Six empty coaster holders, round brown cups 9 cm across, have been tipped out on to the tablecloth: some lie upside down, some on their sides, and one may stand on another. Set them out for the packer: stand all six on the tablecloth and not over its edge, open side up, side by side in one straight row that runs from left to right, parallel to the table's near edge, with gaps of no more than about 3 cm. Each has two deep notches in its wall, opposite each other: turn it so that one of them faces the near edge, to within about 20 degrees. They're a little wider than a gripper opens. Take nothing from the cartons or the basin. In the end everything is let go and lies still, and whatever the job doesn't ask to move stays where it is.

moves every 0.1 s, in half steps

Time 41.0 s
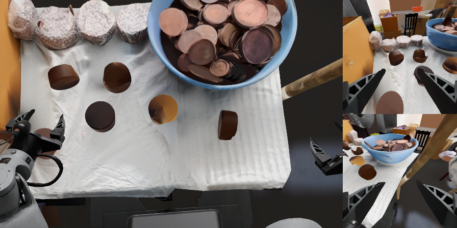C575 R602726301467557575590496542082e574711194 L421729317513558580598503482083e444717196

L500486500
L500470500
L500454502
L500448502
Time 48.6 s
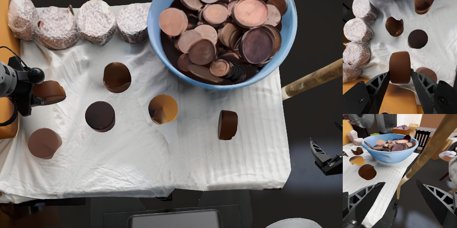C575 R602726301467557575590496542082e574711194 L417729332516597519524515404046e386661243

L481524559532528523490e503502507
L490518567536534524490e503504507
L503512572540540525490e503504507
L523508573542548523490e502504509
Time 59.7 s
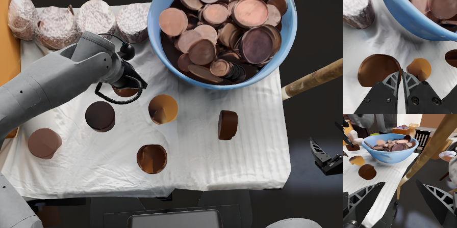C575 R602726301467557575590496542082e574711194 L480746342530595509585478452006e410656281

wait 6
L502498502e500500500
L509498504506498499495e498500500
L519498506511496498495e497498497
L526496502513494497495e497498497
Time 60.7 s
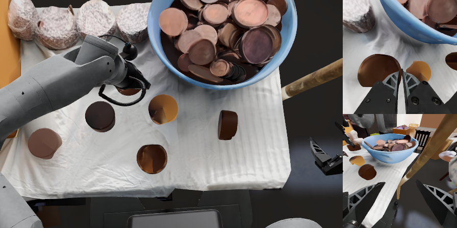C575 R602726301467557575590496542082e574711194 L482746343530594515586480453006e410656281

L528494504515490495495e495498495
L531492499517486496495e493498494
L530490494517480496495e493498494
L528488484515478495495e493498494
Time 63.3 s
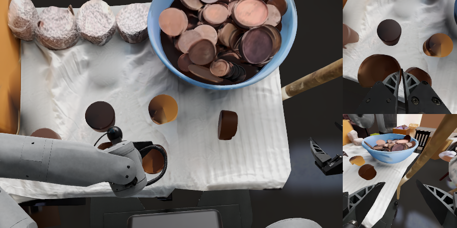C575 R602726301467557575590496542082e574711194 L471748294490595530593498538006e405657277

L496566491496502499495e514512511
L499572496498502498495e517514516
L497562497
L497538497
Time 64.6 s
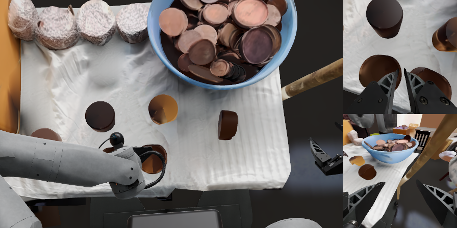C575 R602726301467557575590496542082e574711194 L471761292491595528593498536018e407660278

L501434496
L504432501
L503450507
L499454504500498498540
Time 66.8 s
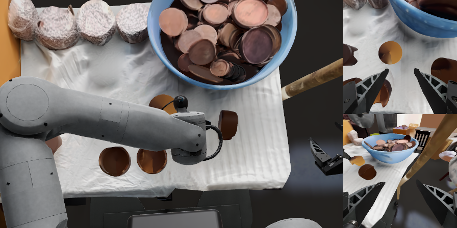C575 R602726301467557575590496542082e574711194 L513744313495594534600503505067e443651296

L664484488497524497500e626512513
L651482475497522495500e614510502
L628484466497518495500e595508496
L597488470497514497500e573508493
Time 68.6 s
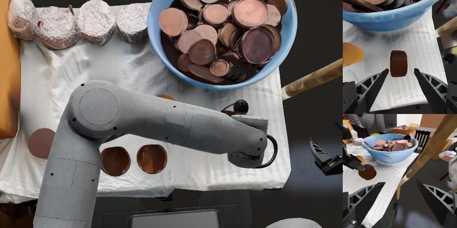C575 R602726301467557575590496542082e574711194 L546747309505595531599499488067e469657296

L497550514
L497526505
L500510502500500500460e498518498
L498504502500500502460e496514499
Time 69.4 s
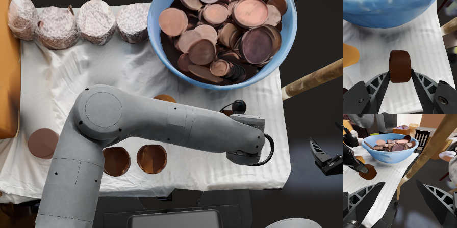C575 R602726301467557575590496542082e574711194 L546752310504595530599499488046e470661295

L498486500
L498470500
L502432502
L501404504
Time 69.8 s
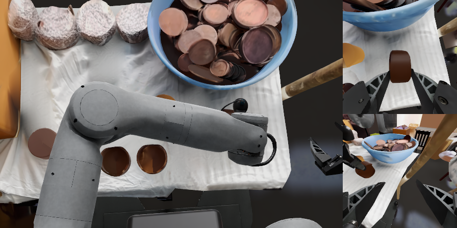C575 R602726301467557575590496542082e574711194 L546744309503595530599500488046e469657296

L503390507
L501388506
L503430505
L503474505
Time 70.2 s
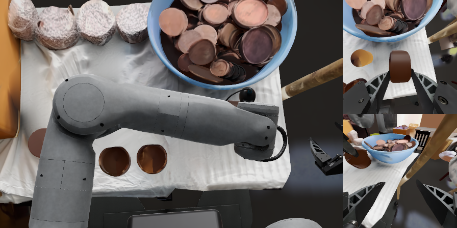C575 R602726301467557575590496542082e574711194 L546727310504595531599500488046e466649296

hold
hold
L502504500498500498490e494506501
L511518498495498487490e479524504
L522534494490498471490e456552505
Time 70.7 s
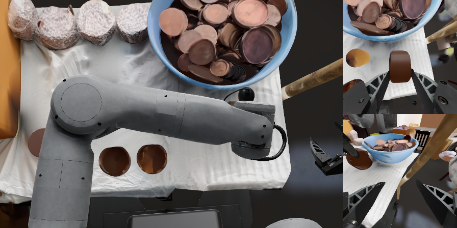C575 R602726301467557575590496542082e574711194 L548729310511595529599493488046e463653296

L527548489484496460490e434578502
L528558486480492451490e420598491
L523564480479488444490e407614476
L513564476480484442490e399624458
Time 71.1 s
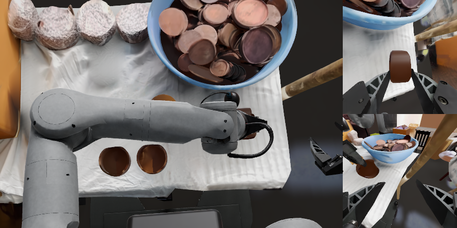C575 R602726301467557575590496542082e574711194 L555739308544588520590456495046e448671293

L498560471482482443490e394624434
L483552466486480444490e392616415
L468546460489478448490e395602399
L457538454491478455490e403582389
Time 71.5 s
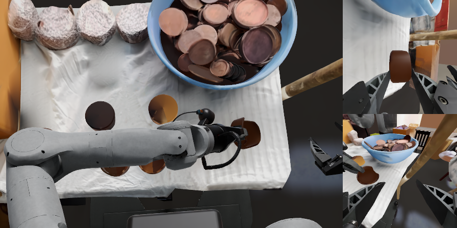C575 R602726301467557575590496542082e574711194 L552747302572566522566425509046e428692278

L449528450494480462490e414560389
L448520448497484469490e424540396
L451514453499486475490e440524409
L461508461499490484490e456512431
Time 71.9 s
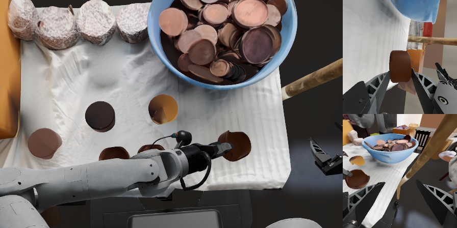C575 R602726301467557575590496542082e574711194 L543750293582550530547413515046e414700260

L475504474498494489490e474504458
L490498492499496496490e489500483
hold
L502496502
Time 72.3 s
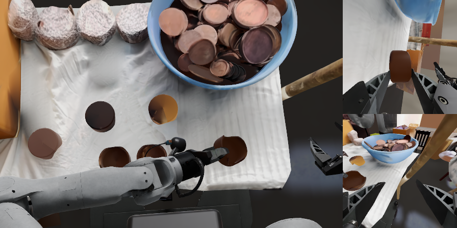C575 R602726301467557575590496542082e574711194 L541751291582548531544412517046e411701255

L502496502
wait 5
L498514498504502499490
L498530498506502499490
L497534493
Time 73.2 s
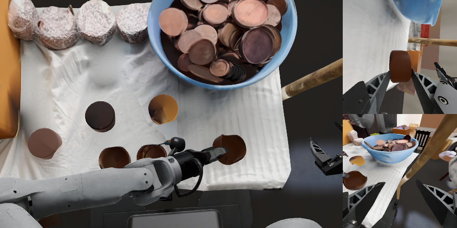C575 R602726301467557575590496542082e574711194 L541753292582546533544411514046e412701255

L502522492
L501520494500500500534
L501528496500500500534
L480520488498500502530
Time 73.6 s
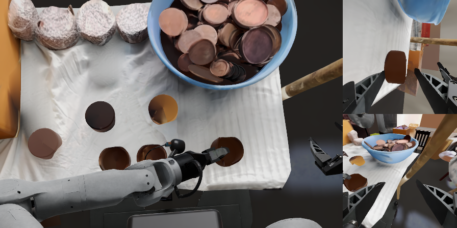C575 R602726301467557575590496542082e574711194 L540757292582546533544411514073e412702254

L460510479498500502511
L458486479
L463468482
L480460489
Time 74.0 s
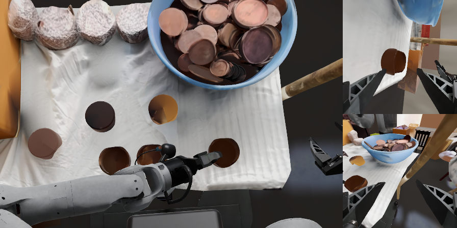C575 R602726301467557575590496542082e574711194 L534753288582546533544411515080e406698251

L490464498
L498452502500500500467
L498438502500500500467
L497430503500500500478
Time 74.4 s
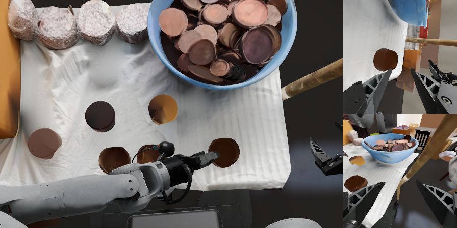C575 R602726301467557575590496542082e574711194 L533742287582547532544412515050e403695251

L498432502500500500495
L497460503465480484500
L498488502427458470500
L498504500413450467500
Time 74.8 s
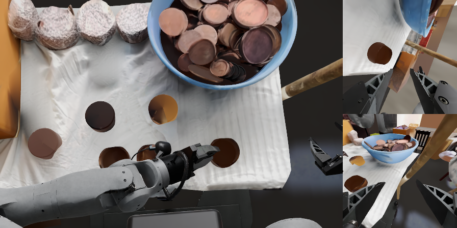C575 R602726301467557575590496542082e574711194 L533735288582546533526418551047e402695248

L501504496411452466500
L503500497449472479500
L500502498487492493500
hold
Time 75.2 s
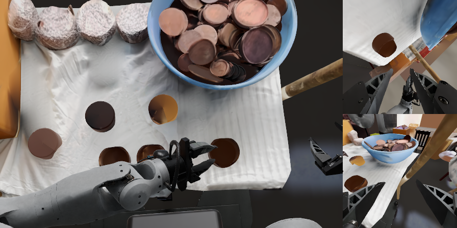C575 R602726301467557575590496542082e574711194 L533735288582546533506435576047e403698244

hold
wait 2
L502498502e502504498
L509490508505496497500e510514492
L519476516510492494500e520528484
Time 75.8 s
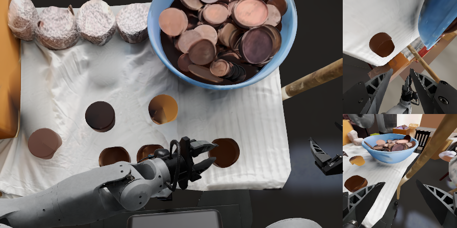C575 R602726301467557575590496542082e574711194 L534733290582544536504433574047e405700242

L525462526510488492500e533540472
L523450538513482488500e542550458
L511444552515472487500e552556442
L492446566513462488500e561556427
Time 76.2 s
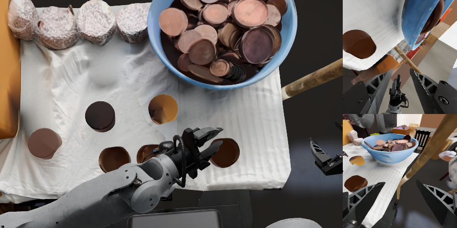C575 R602726301467557575590496542082e574711194 L536723300577534554488425565047e413709233

L465450578510454490500e570554413
L428466587506446491500e577544398
L387490588501436496500e582532385
L346520577495428505500e588518378
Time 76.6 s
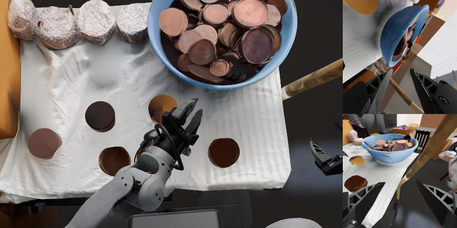C575 R602726301467557575590496542082e574711194 L518717319549528582463421549047e428717214

L313548552487424512500e590502376
L286574517480422518500e588484376
L270592477475422523500e587468382
L266596437469426528500e583456389
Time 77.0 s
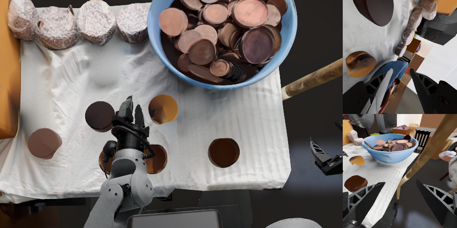C575 R602726301467557575590496542082e574711194 L473731322494541591453418534047e445714191

L278592403467434532500e578446402
L299578381467442532500e569442417
L329562371468450532500e560442431
L365542379472460527500e550450449
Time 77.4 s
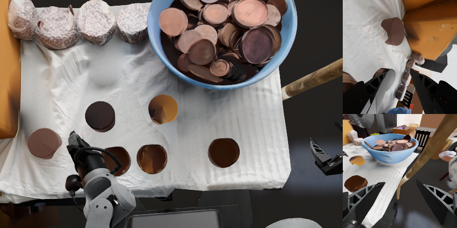C575 R602726301467557575590496542082e574711194 L434744300451552570460415535047e457704176

L404526404477472520500e537460463
L444514439487484512500e521476480
L479506473495492503500e508488491
L495502493
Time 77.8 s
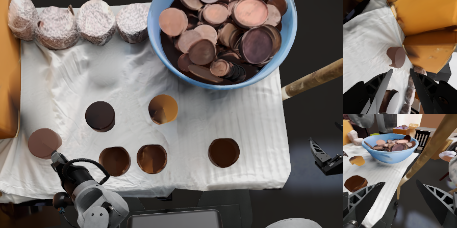C575 R602726301467557575590496542082e574711194 L424747289440553560463415538047e462699172

hold
hold
hold
L487518514
L472536527
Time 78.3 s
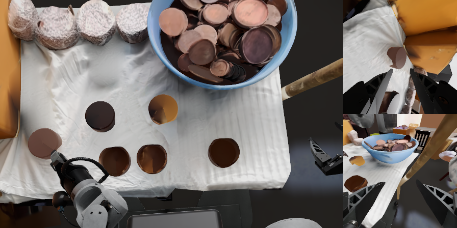C575 R602726301467557575590496542082e574711194 L423749290440554560462416538047e462701173

L464546535e519534537
L463544539e520534539
L461542537
L458536542
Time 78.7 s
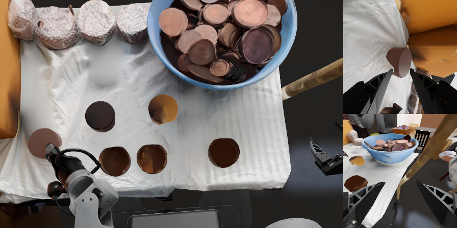C575 R602726301467557575590496542082e574711194 L415758297440554560462416538047e463708180

L471520531
L484508519
L494500509500502500483
L497492505500502500483
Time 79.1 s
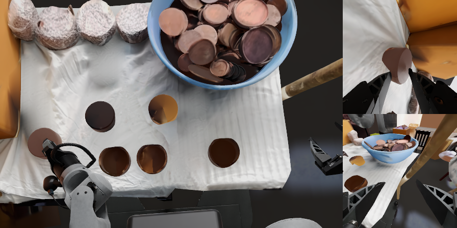C575 R602726301467557575590496542082e574711194 L412760301440553560462415538036e461711184

L494484507500502500484
L492480509500500502493e503502505
L489478512502500502491e502506509
L489478514502500500494
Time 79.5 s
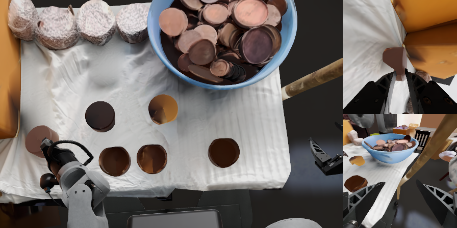C575 R602726301467557575590496542082e574711194 L411757302440553560463415538023e461711185

L486478515502500500477
L484478517500502500478
L492476510500502498482
L495466505500500500483
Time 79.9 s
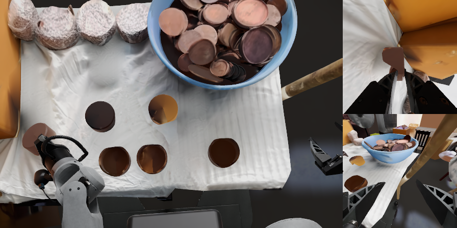C575 R602726301467557575590496542082e574711194 L409752304441554560462416538017e459713187

L499458504502500502483
L499458504
L502474502474526527490
L500490502447548554490
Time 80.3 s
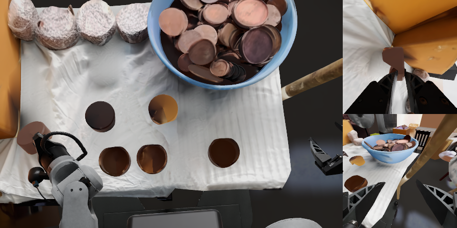C575 R602726301467557575590496542082e574711194 L408746304440554560478418552017e452712186

L501496504437558566490e392486499
L503498505437560566490
L502498502465534537490
L500496502492510510490
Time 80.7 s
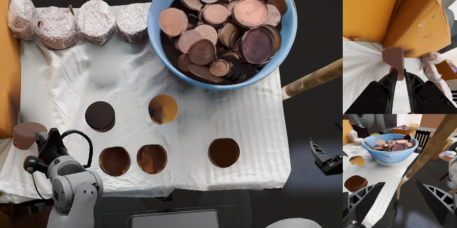C575 R602726301467557575590496542082e574711194 L408746305440553560523440576017e436710187

hold
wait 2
L502498502499504504490e496498499
L501494504496510511490e490496498
L503488507493518521490e485490495
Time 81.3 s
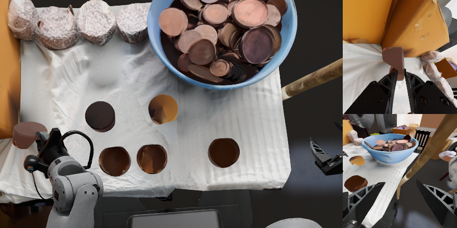C575 R602726301467557575590496542082e574711194 L409745305440551562530443576017e435709186

L506482510489526530490e477486491
L514482511486532538490e470480489
L522480513482540545490e463476490
L532486511479546551490e460470487
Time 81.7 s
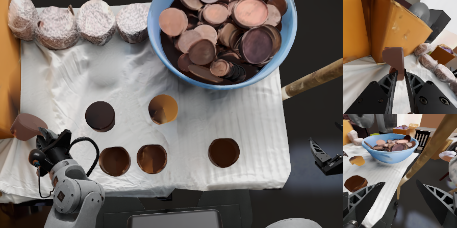C575 R602726301467557575590496542082e574711194 L412741308443541572562465570017e429705185

L540492507474550556490e455466488
L549502502469554559490e453462490
L554510495468556563490e451458491
L559518484466558564490e448456495
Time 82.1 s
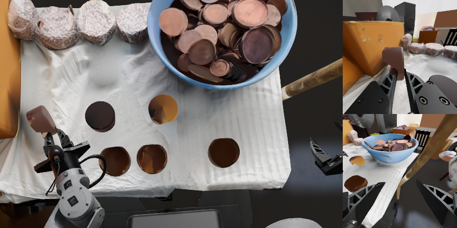C575 R602726301467557575590496542082e574711194 L422741308457536583590512542017e420698183

L559530472463556566490e447452497
L553536462463554566490e451452502
L546540457464552564490e452452504
L536540448464548564490e453452508
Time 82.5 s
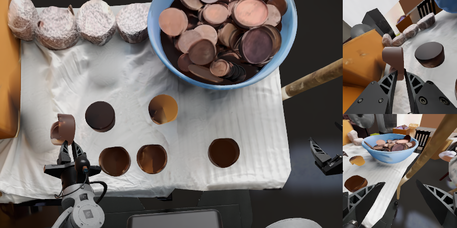C575 R602726301467557575590496542082e574711194 L431747301471541586580560498017e410689183

L526536444468546563490e457454511
L518530447473542560490e460456514
L509526447476536556490e464460517
L504520452479532549490e468464518
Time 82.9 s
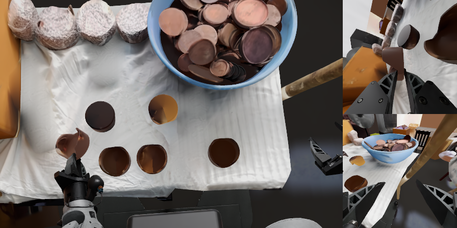C575 R602726301467557575590496542082e574711194 L434752291476546586544584467017e402681186

L501514457482526543490e472468516
L497506465488522538490e476474515
L500502473492518529490e481478512
L498502479493514521490e486482509
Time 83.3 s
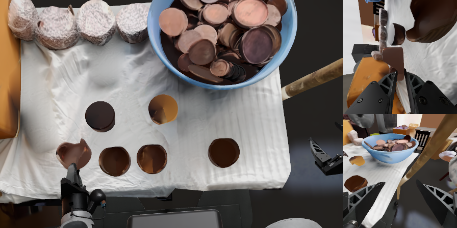C575 R602726301467557575590496542082e574711194 L433753285477547585516588456017e398676189

L499500485497508512490e492490507
L499500494e497496503
hold
hold
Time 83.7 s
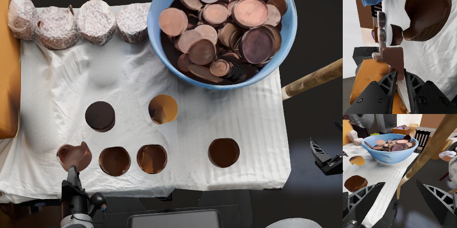C575 R602726301467557575590496542082e574711194 L433753283478547585513588455017e397675190

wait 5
L498518502500504502490
L495536505497508503490
L495532503497504503490
L499518504e513514488
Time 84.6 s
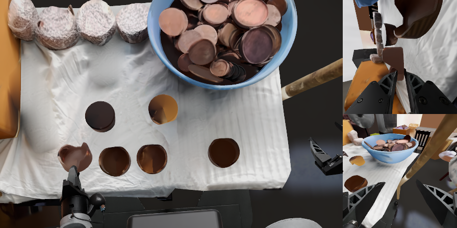C575 R602726301467557575590496542082e574711194 L433759284479547586509588453017e397676191

L502508502500500500540e513510486
L500502500500500498540
L500500500500500498540
L500502498500498500528
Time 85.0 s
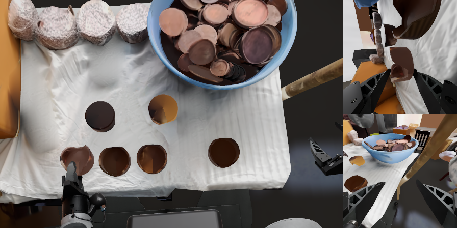C575 R602726301467557575590496542082e574711194 L433759284479547586509588454061e399677189

L500500500500498500514
L500502500500500500506
hold
hold
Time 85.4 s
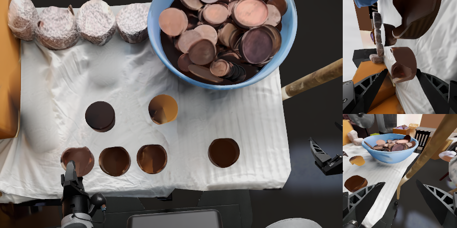C575 R602726301467557575590496542082e574711194 L433759284479547586509588454071e399678189

hold
L504500480
L507500467
L510502463
L509482467
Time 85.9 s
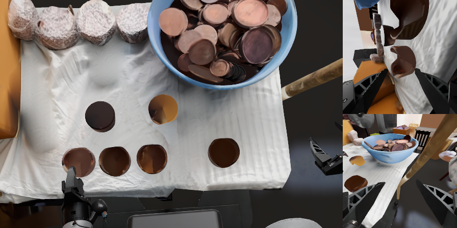C575 R602726301467557575590496542082e574711194 L434758279479547586508588454071e400676187

L509462469
L504470480e502470480
L502488490e508484481
L499496496498498500508
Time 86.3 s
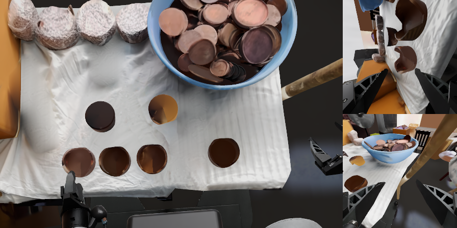C575 R602726301467557575590496542082e574711194 L435754276479547586508588454073e400671183

L500496498500500498509
L500496500510478461505
L500498500519456422500
L491500496519446410500
